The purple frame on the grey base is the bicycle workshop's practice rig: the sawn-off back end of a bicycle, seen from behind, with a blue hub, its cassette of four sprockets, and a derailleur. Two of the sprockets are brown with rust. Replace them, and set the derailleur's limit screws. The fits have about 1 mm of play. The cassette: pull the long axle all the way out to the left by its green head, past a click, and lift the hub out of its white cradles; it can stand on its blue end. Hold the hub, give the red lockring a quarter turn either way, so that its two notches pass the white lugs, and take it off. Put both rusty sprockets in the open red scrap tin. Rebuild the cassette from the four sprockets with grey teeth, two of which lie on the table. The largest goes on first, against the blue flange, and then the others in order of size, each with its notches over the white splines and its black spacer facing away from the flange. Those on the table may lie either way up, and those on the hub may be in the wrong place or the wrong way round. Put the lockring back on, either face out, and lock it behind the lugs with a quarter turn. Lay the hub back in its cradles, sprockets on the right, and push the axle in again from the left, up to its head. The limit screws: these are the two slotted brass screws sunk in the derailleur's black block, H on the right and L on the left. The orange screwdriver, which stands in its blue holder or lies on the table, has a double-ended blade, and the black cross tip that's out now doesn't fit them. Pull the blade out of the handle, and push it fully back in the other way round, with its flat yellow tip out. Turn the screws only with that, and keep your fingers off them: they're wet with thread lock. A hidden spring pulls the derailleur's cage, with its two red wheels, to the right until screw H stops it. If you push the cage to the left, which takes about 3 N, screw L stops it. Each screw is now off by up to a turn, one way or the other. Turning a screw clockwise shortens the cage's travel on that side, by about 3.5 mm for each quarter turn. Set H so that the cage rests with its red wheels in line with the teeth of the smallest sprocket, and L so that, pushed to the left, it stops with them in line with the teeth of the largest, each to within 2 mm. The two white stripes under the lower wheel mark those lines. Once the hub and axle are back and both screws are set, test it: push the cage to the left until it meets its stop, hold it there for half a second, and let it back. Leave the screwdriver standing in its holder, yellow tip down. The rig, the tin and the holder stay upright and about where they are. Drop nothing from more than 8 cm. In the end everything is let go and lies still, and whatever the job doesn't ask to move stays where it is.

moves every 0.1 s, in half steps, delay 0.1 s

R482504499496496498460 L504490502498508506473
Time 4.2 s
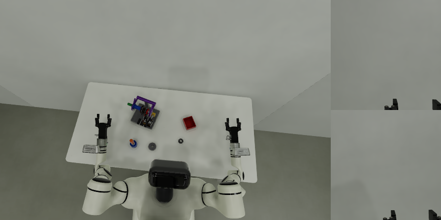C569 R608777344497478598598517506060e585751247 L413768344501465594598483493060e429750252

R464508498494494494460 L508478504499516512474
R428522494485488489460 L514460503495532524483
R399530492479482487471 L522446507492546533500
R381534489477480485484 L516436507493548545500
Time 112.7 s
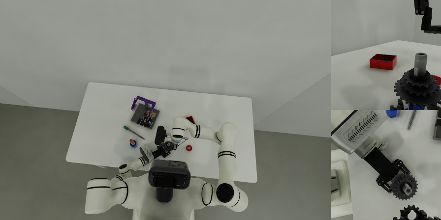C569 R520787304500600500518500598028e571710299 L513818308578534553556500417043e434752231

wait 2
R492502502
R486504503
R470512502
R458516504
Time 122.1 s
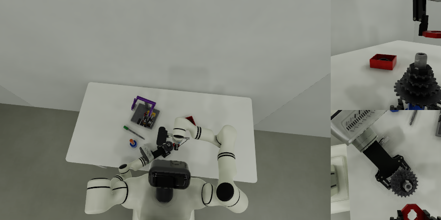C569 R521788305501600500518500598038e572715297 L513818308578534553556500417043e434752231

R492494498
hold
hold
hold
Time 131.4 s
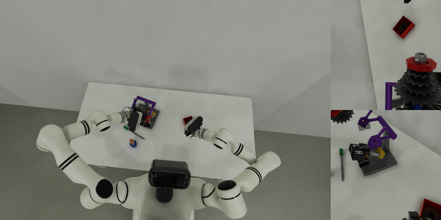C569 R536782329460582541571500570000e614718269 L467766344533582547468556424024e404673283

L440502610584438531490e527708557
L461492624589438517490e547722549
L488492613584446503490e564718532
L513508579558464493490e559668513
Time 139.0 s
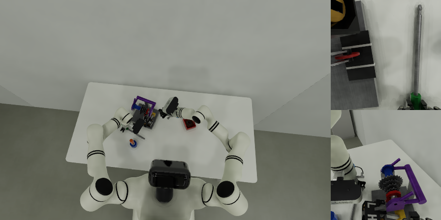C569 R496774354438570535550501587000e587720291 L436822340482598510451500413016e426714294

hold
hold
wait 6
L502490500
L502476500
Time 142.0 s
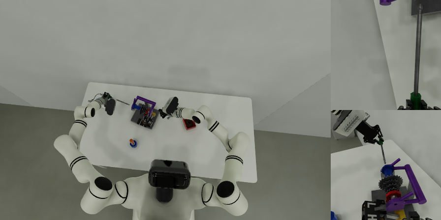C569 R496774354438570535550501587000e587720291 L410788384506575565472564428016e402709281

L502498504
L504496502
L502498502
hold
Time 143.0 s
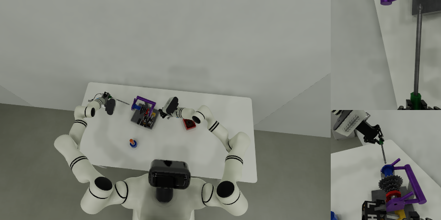C569 R496774355440572537553500585000e584718293 L411788384506575566473565429016e402709281

R497500482502520466500 L506500496500498502490
R499500480501530452500 L502500494
R488498471505530446500 L502498496
R488502469505532444500 L500498498
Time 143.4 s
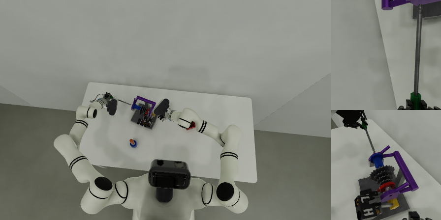C569 R497775351473585546568483571000e570712297 L413788384505575566473565429016e402708281

R485528457504526458500
R483550449505520476500 L496500498
R489582449504506504500 L494500498
R487596453506492530500 L494500498
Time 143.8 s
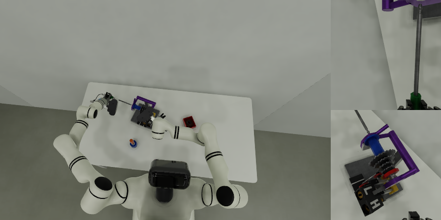C569 R494784343494586551574469560000e555713296 L413788383505575566473565429016e401708281

R496606458505482548500 L496502498
R496602466505476558500
R489590485505480550500
R478578495502484540500
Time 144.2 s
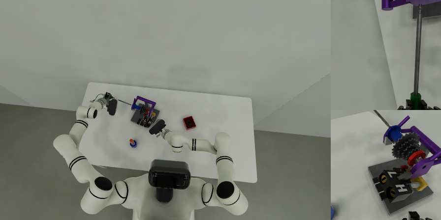C569 R491803337457574551571493570000e572729289 L412788383505575566473564429016e401708281

R455556517501490522500
R445546527500496508500
R439530526
R455530521
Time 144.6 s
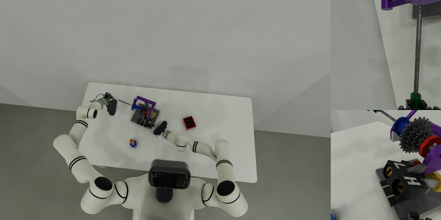C569 R482813343447568550568499573000e572736284 L412788383505575566473564428016e401708281

R475522511
R484514503
R492506500
R494502498
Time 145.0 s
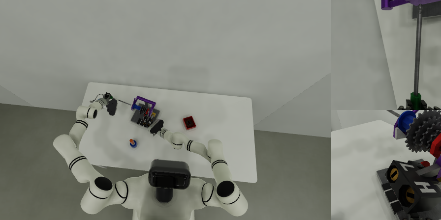C569 R479817345447568550568499573000e565736284 L412788383505575566473564428016e401708281

R496500496
R496500496
R496500496
R496500496
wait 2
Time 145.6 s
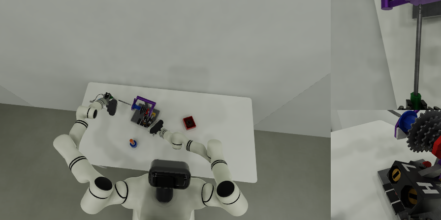C569 R478817344447568550568499573000e565736284 L412788383505575566473564428016e401708281

hold
hold
hold
R500504500
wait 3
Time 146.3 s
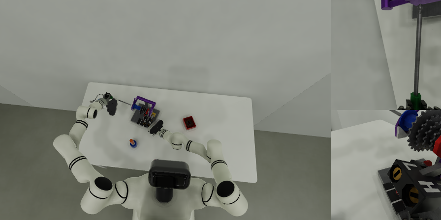C569 R478817344447568550568499573000e564737283 L412788383505575566473564428016e401708281

R500512500
R500516500
R500508500
R506508498
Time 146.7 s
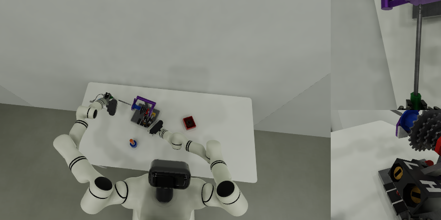C569 R477818345446567550568499574000e564737283 L412788383505575566473564428016e401708281

R506508498
R506510498
R506510498
R506508498
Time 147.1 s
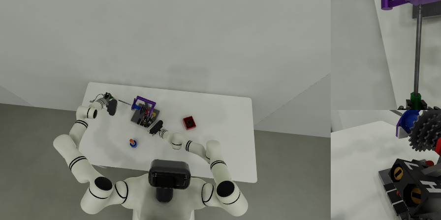C569 R477818345446567550568500574000e564737283 L412788383505575566473564428016e401708281

R508508498
R508508498
R508508498
R508510498
R508512498
R508514498
R508514496
R510512495
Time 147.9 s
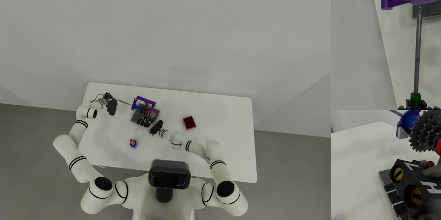C569 R477818345445567550567500574000e563737283 L412788383505575566473564428016e401708281

R510508495
R510508495
R510512497
R510514497
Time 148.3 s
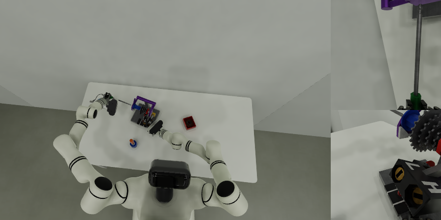C569 R477818345446567550568500574000e563737283 L412788383505575566473564428016e401708281

R510516497 L504500500
R510514497 L506500498500498502490
R512510497 L512498497
R512506497 L514494499
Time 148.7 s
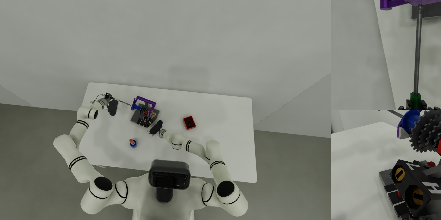C569 R476818345445567550567500574000e563737283 L413789382503575566473564428016e401708281

R512506497 L510494499
R510510499 L510498497
R510512499 L510498497
R510514499 L510500497
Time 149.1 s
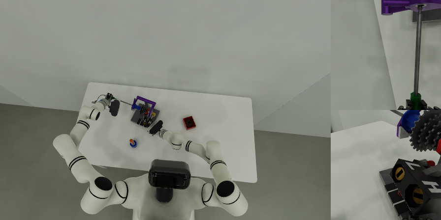C569 R477818344445567550567500574000e563737283 L416788382504575566473564428016e401707281

R510514499 L510498497
R510510499 L514498495
R512510497 L512500495
R512508497 L508498496
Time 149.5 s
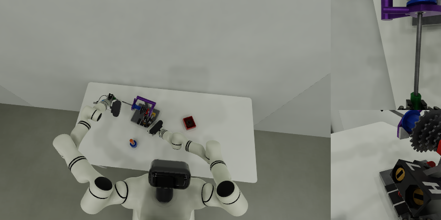C569 R476818345445567550567500574000e563737283 L418788381504575566473564428016e401707281

R512510497 L510500495
R512512499 L510500497
R510514499 L510500495
R512512499 L516500495
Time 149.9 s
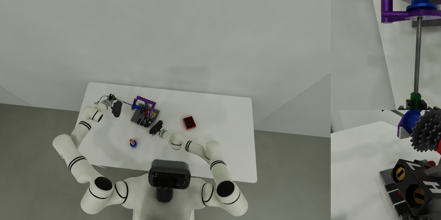C569 R476818345445567550567500574000e563737283 L419788381503575566473564428016e401707280

R512510499 L512500495
R512508499 L506500498
R512510499
R512512499
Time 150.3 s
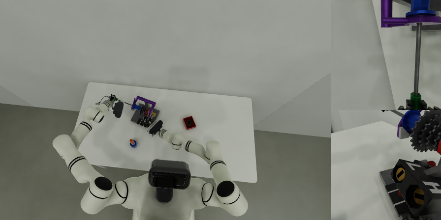C569 R476818344445567550567500574000e563737283 L420788380503575566472564428016e401707280

R512514499
R512516499
R512514499
R514510497
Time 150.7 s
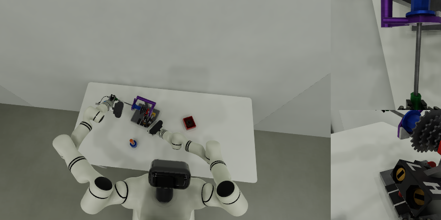C569 R476818345445567550567500574000e563737283 L420788380503575566473564428016e401707280

R514508497
R514510499 L506500498500500500505
R512512501 L512500497
R512514501 L514500497
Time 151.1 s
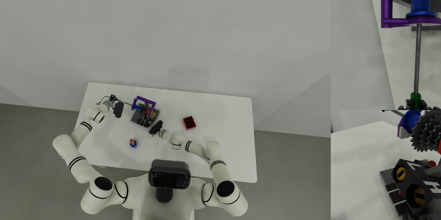C569 R476818344445567550567500574000e563737283 L421788380503575566473564428016e401707280

R512514499 L512498495
R512510499 L514498495
R512508499 L510500497
R512510499 L512500497
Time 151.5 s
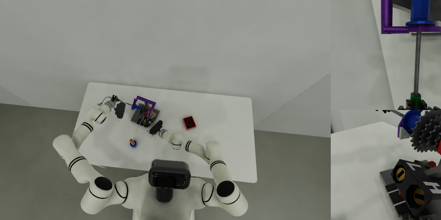C569 R476818344445567550567500574000e563737283 L424788379503575566473564428016e401708280

R512512499 L514500495
R512514499 L514500495
R512514499 L512500495
R512512499 L512500495
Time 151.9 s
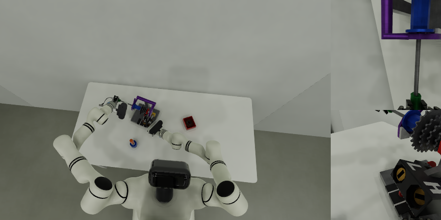C569 R476818345445567550567500574000e563737283 L426788378503575566473564428016e401708280

R514510499 L512500497
R514510499 L512500497
R514510499 L514500495
R512514499 L514500495
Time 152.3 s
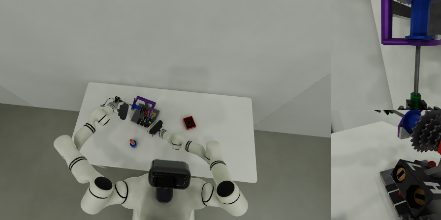C569 R476818344445567550567500574000e563737283 L429788377503575566473564428016e401709280

R512516499 L512500495
R512516499 L512500495
R514514499 L512500495
R516520499496504496500 L512500495
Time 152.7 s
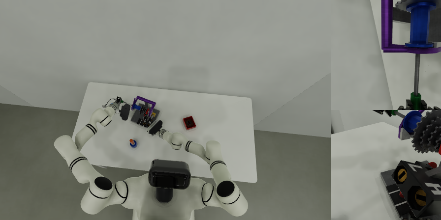C569 R476818344445567550567500574000e563737283 L431788376503575566473564428016e401710280

R514514499 L512500495
R514510497 L512500497
R514508497 L512500497
R514510499 L514500495
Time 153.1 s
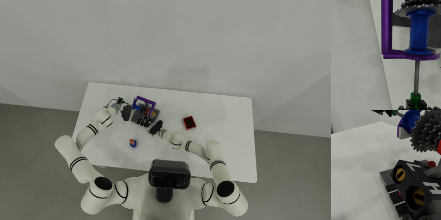C569 R476818344445567550568501574000e563737283 L433788375503575566473564428016e402711280

R512512501 L514500495
R512514501 L512500495
R512512499 L512500495
R514512499 L512500497
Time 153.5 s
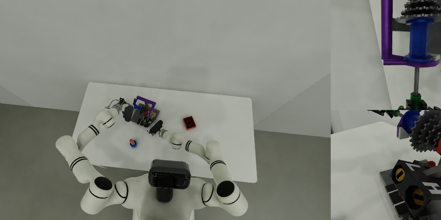C569 R476818344445567550568501574000e563737283 L435788374503575566473564428016e402711280

R514512499 L512500497
R514514499 L514498495e504514496
R514516499 L516498495e504514496
R514516499 L516502495
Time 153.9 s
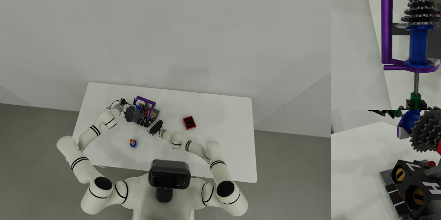C569 R476818345445567550567501574000e563737283 L438788373503575566473564428016e403713280

R514512499 L514502495
R514508497 L512500497
R514508497 L512500495
R512510499 L514500495
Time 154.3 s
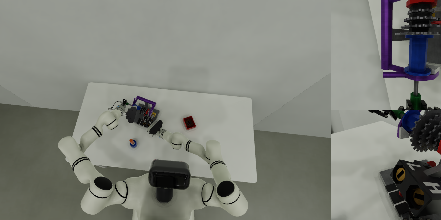C569 R476818344445567550568501574000e563737283 L440788372503575566473564428016e404714280

R512514501 L514500495
R512516501 L514500497
R512514499 L514500495
R514512499 L516500495
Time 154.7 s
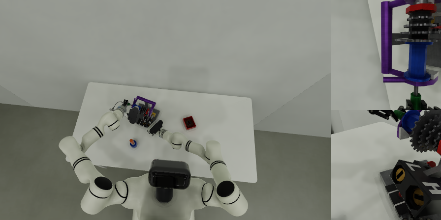C569 R476818345445567550567501574000e563737283 L442788371503575566473564428016e404715280

R514510499 L514500495
R514508499 L516500495
R514510499 L514500497
R512512499 L516500495
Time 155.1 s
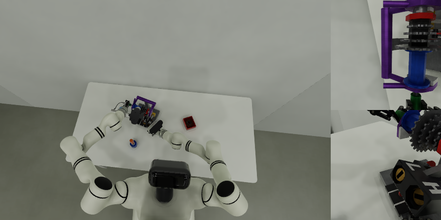C569 R476818344445567550568501574000e563737283 L444788371503575566473564428016e405716281

R512514499 L516500495
R512518501 L518500495
R514514499 L516500495
R514510497 L510500497
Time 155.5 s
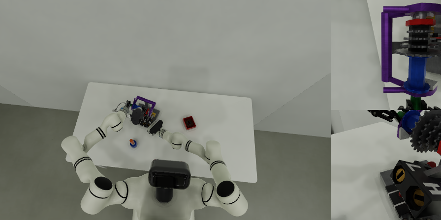C569 R476818344445567550567501574000e563737283 L446788370503575566473564428016e406716281

R514514501 L504500500
R514514501 L504500500
R514512501 L504500500
R514510499 L504500500
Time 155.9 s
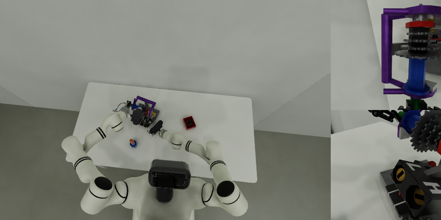C569 R476818344445567550567501574000e563737283 L446788370503575566473564428016e406716281

R514510499 L504500500
R514510499 L504500500
R514512501 L504500500
R512514501
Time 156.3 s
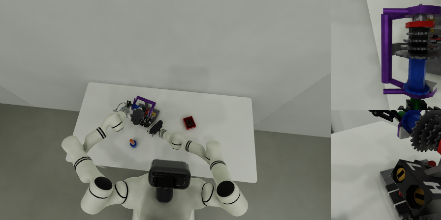C569 R476818344445567550567501574000e564737283 L446788370503575566473564428016e406716281

R514508499 L504500500500502498518
R518500497 L504500500500502498518
R531486486 L496500500500500500514
R541470480 L490500501
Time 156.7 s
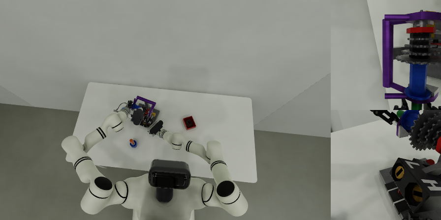C569 R478817343446568549568501573000e566737282 L448788370505575566473564429032e406716281

R563460474496508500500 L492492492
R581456473490516501500 L493486486
R596448490478536501526 L494470470
R603440506466552502526 L493458456498498500500
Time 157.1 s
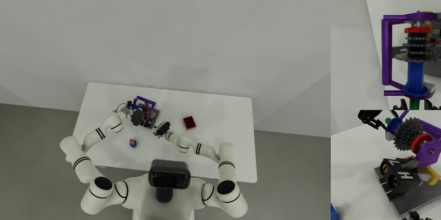C569 R493807338452572550577507563005e580735282 L448785366505575566473564428033e404714280

R607432518458564502520 L488468435484498503500
R607428522456568503500 L487480419474500503500
R597426514454570505500e494468530 L488492403462500502500
R588426505454570505500e482464533 L488504391454500503500e494470506
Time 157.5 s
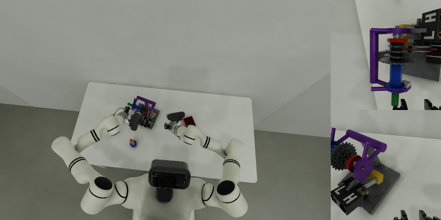C569 R515793341473586543596523513025e583729287 L446781349503586551472550418033e400708280

R549426475452570505500 L489508386450500503500e500482508
R517422455450572503500 L493512380448498501500
R478418429450570505500 L492508390452498501500
R459418412450572505500 L492508398456500503500
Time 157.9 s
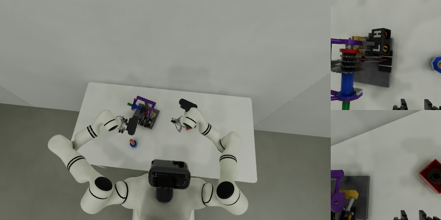C569 R521778333487597519585521452025e573720294 L444783325501599517472516405033e400703281

R451422409452566505500 L496506426468500502500
R455428416456562505500 L499504450478500499500
R468448440468544502500 L503502476490500499500
R480466459480526501500 L504500494
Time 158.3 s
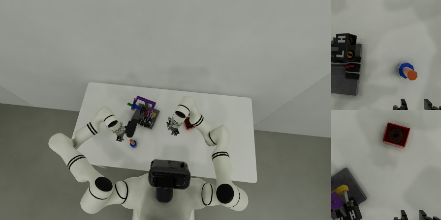C569 R512764317487599494554502416025e561712299 L443784314501600500472500404033e401702282

R491482478490514501500e504478508
R498494492e512482507
R504498504
hold
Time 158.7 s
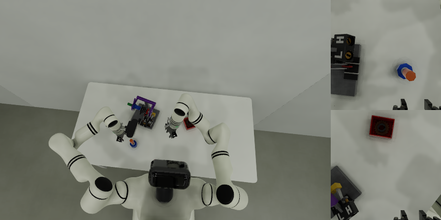C569 R511762314486599491549499413025e560709300 L443784314501600500472500404033e401702283

hold
L510508497500496500500
L518514493500492500500
L533526490500488500500
L543536487500484502500
